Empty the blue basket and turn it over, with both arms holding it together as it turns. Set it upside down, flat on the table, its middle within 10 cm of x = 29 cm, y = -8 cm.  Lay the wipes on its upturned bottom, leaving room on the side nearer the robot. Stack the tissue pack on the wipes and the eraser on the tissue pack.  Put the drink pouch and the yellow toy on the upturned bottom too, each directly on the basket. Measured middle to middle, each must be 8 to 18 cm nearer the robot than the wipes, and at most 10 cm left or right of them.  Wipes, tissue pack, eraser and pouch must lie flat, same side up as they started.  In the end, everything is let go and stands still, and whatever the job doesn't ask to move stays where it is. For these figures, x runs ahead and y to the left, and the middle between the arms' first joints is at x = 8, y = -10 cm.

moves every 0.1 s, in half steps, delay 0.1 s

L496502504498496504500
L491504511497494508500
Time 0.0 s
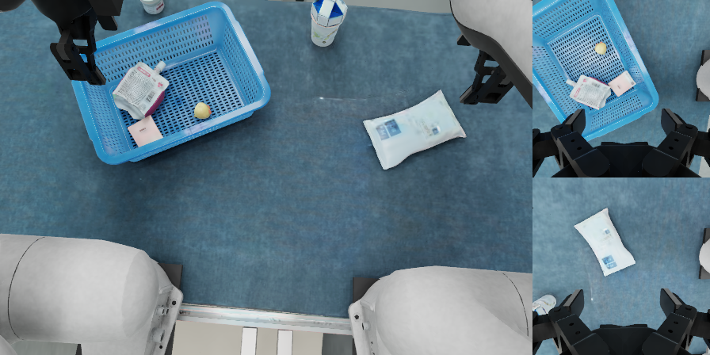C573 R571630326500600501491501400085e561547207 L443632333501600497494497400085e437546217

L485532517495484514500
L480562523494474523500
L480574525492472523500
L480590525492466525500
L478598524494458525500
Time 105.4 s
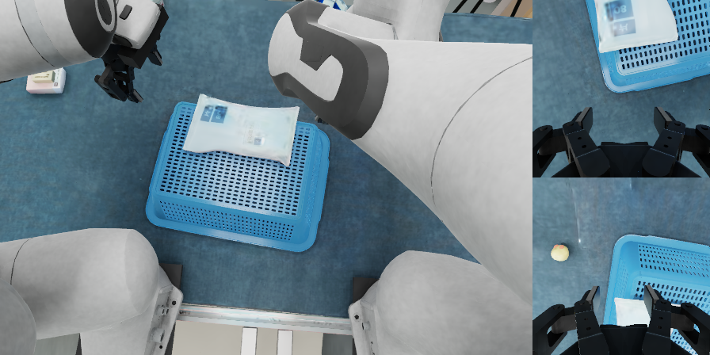C573 R525667335483598504501504400050e546541234 L447664344512599499459504409077e444539244

R502522552502480498500 L448526564504524506508
R504522554502480498500 L447528566504524506500
R508524556502478496500 L445530570507526508500
R510528559504476496500 L437532579507530512500
R508524550502482498500 L448526564505524510500
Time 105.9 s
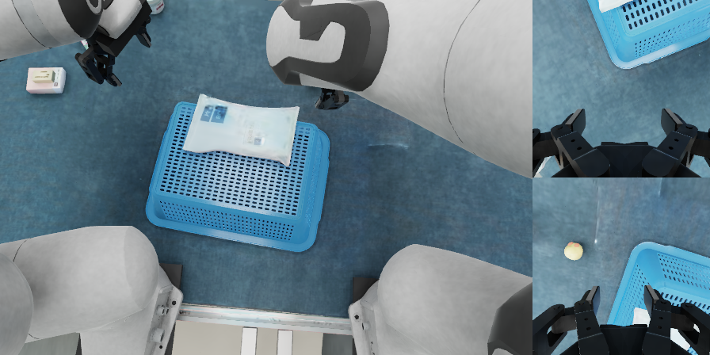C573 R526671343487599503514505401050e550540248 L438668355509600501444506417085e441539258

R506524550500484498500 L447528566505524510500
R506526554500482496500 L443530572507526512500
R506526560502480494500 L435532579509530513500
R503522548500486496500 L446528564507524512500
R501524548500486496500 L445530566507524514500
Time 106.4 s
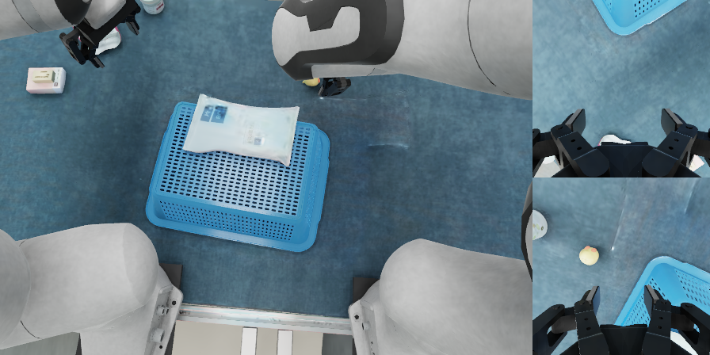C573 R526674352491600502527505404050e556541260 L428672366504600504432506427085e437540269

R504526550500484496500 L443530570509526515500
R506528556500482494500 L436532581511530517500
R505522544498488496500 L450526564509522513500
R507530544498490496500 L447530566509522515500
R509534539496490496500 L447530566509524517500
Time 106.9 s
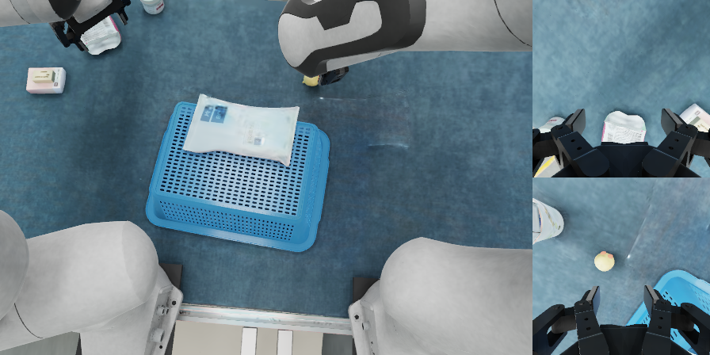C573 R526678359495600502537504407050e562544272 L420677377497600510422504437085e434544280

R509538537496490494500 L445530570509526517500
R506532530496492496500 L454526559507522516500
R506532524496494496500 L463532549505516512500
R505530520496496496500 L473536538505512510500
R507528516496496496500 L478538530505510508500
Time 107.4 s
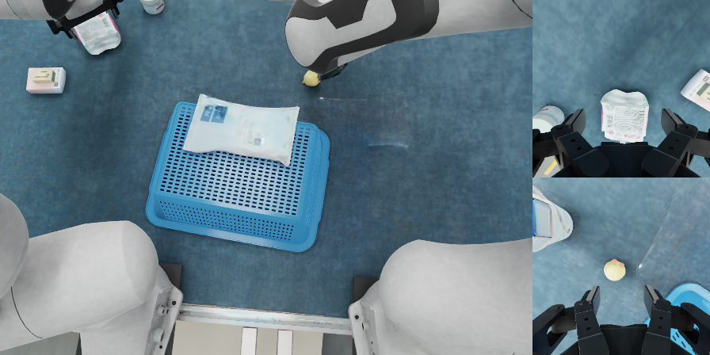C573 R526684364497600502542503409050e566547280 L412681385491599514415500447085e431547287

R507526514 L482536525505508508500
R509522511 L484530523505506508500
R511518511498498496500 L485524521504506506500
R511516511 L489522521504504506500
R509516511 L491520521502504506500
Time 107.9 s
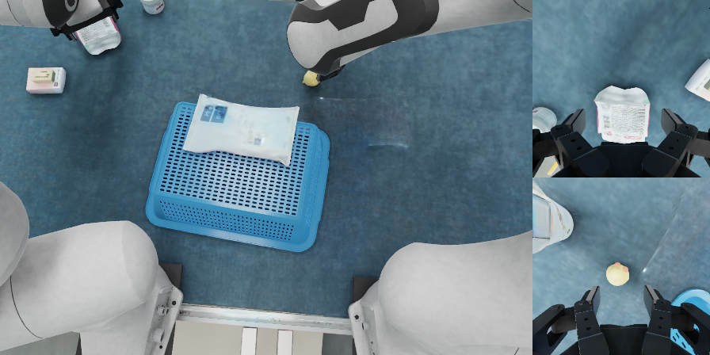C573 R526687365498600501544501410050e567550285 L410686387490598515414499449085e429550292

R509516511 L491520521502504506500
R509512509 L493516519502504506500
R509508509 L495512516504504506500
R511506507 L495506514504502506500
R511504507 L497504512504502504500
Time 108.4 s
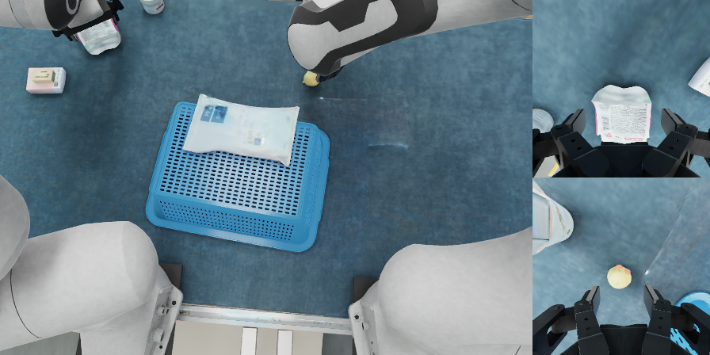C573 R526689366498600500544501410050e568551286 L409689388489598515413498451085e428551295

R510504505 L497502510
R510502505 L497502510
R508502505 L499502508
R506502504 L500502506
L500502504
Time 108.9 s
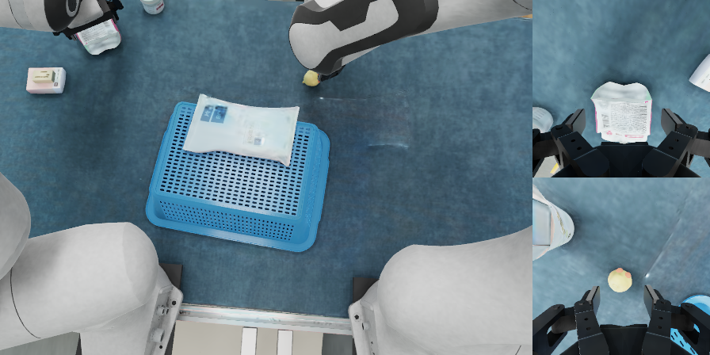C573 R527689367499600500544501410050e568551287 L409689389488598517413498452085e428552295

hold
hold
hold
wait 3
R496514500500498498500 L502512498500496500500
R492530503 L504526498498492500500
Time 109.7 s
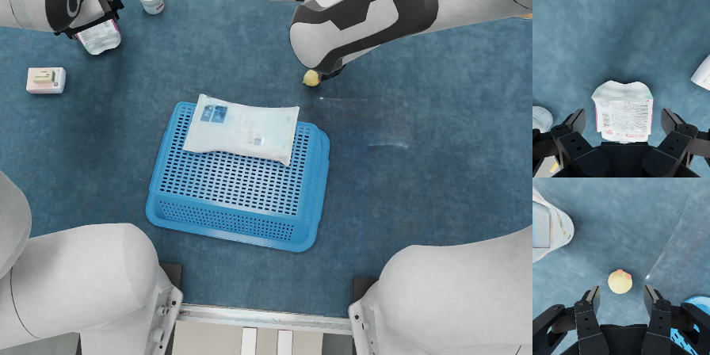C573 R528689367500600500544500410050e568552288 L409689389488598517413498451085e428552296

R492544503 L504540498498492500500
R492550503 L504546500
R492550507 L502544502
R493542509 L498536502
R493534509 L498528502
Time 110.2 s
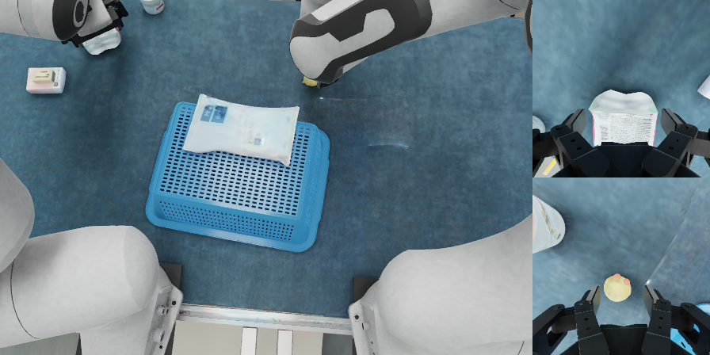C573 R528697366502600499545498411050e568555292 L409696389487598515415497448085e428555300

R493526509 L498522504
R493522509 L498518504
R493520509 L500516504
R491520509 L500518502
R491518509 L500514502
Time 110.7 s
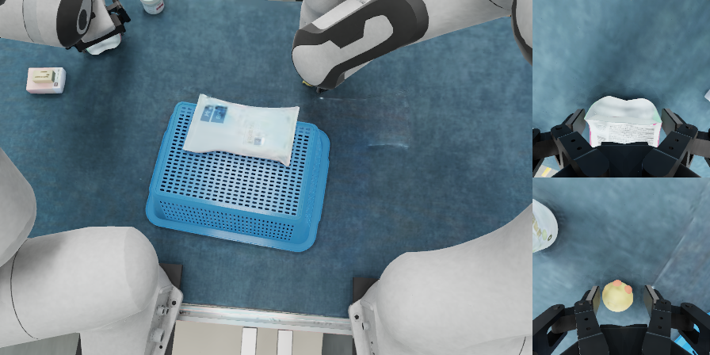C573 R528701366502600498545498411050e568557296 L409700389487598515415497448085e428557303

R491512509 L500510502
R492506507 L500506502
R492502507
R492500507
R494500504
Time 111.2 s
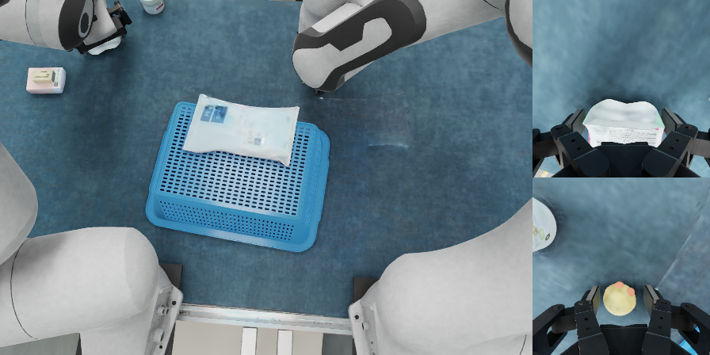C573 R527703367501600499545499411050e568558297 L409701389487598516415497448085e428558304

hold
hold
hold
hold
hold
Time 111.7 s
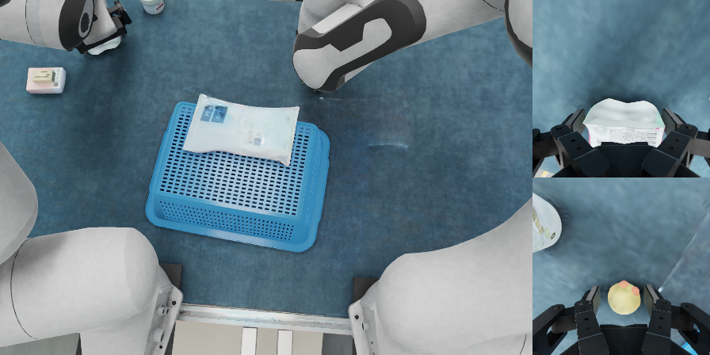C573 R526703367500600500545500411050e568559297 L409701389487598516415497448085e428558304

hold
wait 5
R502498500500500498460 L500500500500500500460
R502498500500500498460 L500500500500500500460
R502496500500500498460 L500500500500500500460
R502496500500500498462 L498502496500500500460
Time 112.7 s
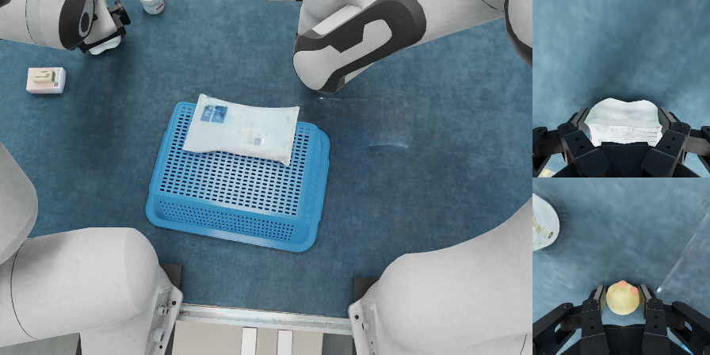C573 R527703367500600500545500411029e568559297 L409701389487598516415498448075e428558304

R502496500500500498472 L498502496500500500460
R502496500500500498473 L498502496500500500460
R502464500498500500473 L498502496
R502434500498500500473 L498502496
R502428498 L498502496
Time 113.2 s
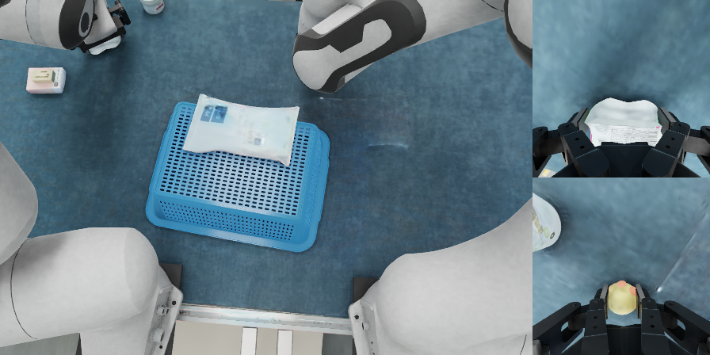C573 R526701368500600501544500410027e567557295 L409701389487598516415497448075e428558304

R502412494 L498502496
R503406486 L498502496
R503400480 L500502496
R505422480 L500502496
R504422468
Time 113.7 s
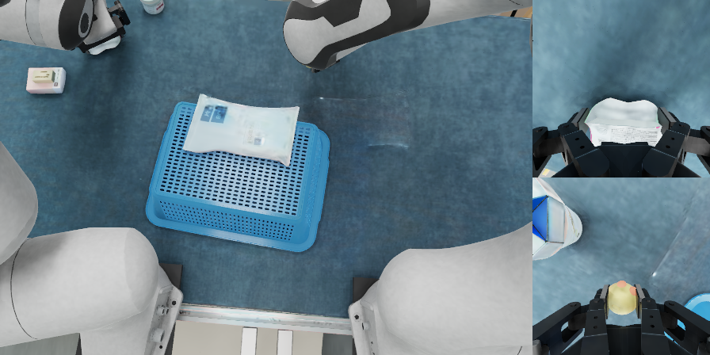C573 R525685369500600501543501410027e566550285 L409701389487598516415498448075e428558304

R499422458
R496416450
R499432458
R496438444
R491442430
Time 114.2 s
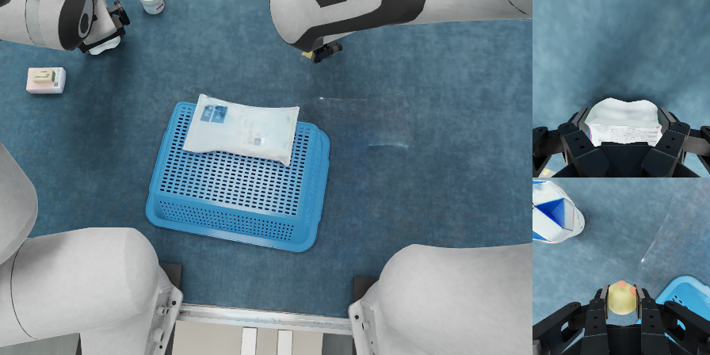C573 R523672364500600501543501410027e561544272 L409701389487598516415498448075e428558304

R486442417
R493454432
R493462426
R488472417
R481476403
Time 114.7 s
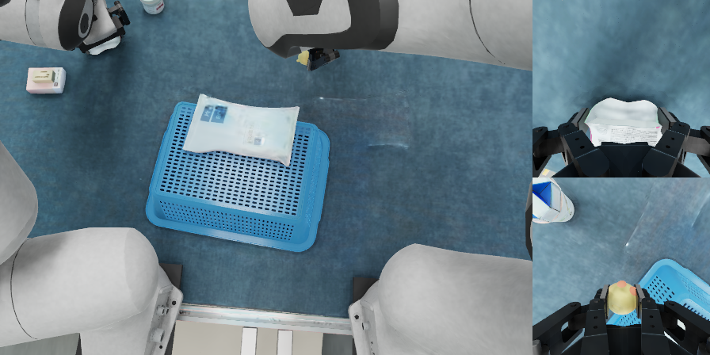C573 R520664353500600500543500410027e553540257 L409701389487598516415498448075e428558304

R484482421
R484486417
R482492413
R477496403
R484498421
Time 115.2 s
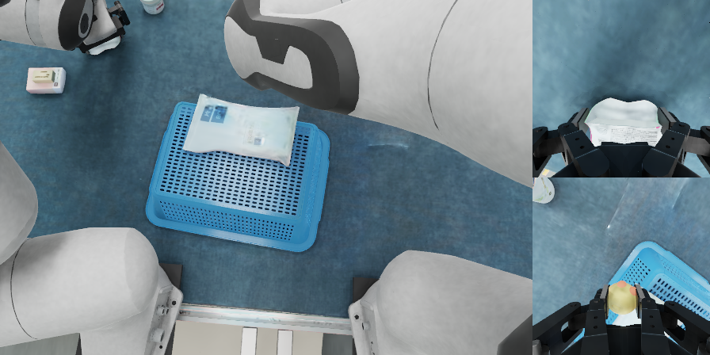C573 R515662339500600500543500410027e548540241 L409701389487598516415498448075e428558304

R484496419
R482498415
R477498405
R485498425
R484500421
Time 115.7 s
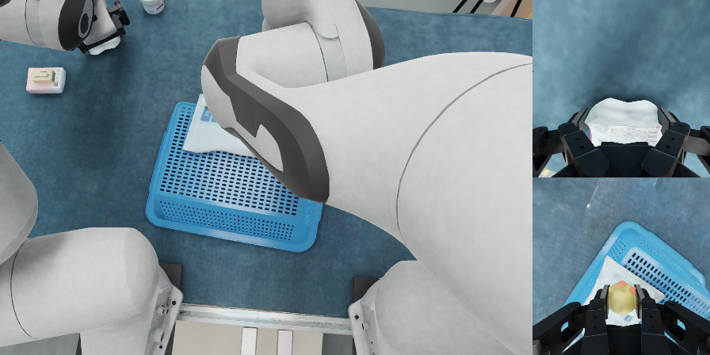C573 R510662324500600500544500410027e547542227 L409701389487598516415498448075e428558304

R482502417
R475506406e518524413
R483504425e517522429
R483510423
R482516421
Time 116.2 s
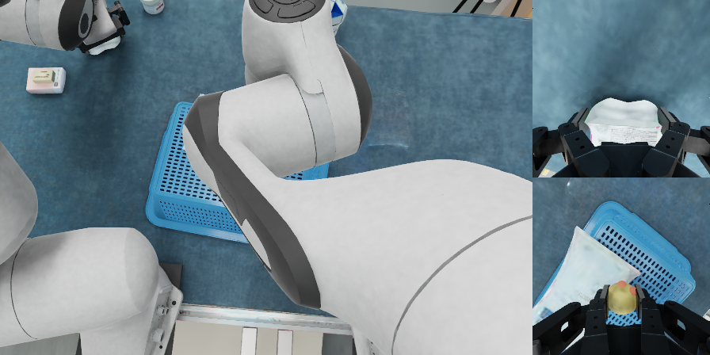C573 R505662311501600500546500411027e549545215 L409701389487598516415498448075e428558304

R480520415
R483518429
R490530447
R496536466
R498542478
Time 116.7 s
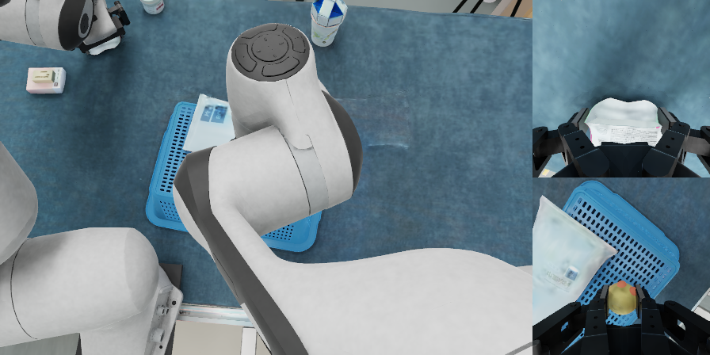C573 R502666300501600500545499411027e552547209 L409701389487598516415498448075e428558304

R497542486
R493540488
R491538489
R489536489
R489534491
